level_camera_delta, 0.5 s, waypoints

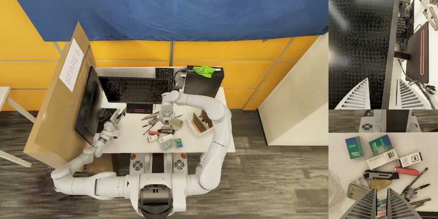R 27 1288 612, 0 100 6, -100 0 0, 20. L -332 1325 714, 37 7 93, 14 98 -13, 53. Camera 1473, 1 87 49, 100 -1 0

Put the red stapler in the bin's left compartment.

R441529492501511499502 L500500500500500500501
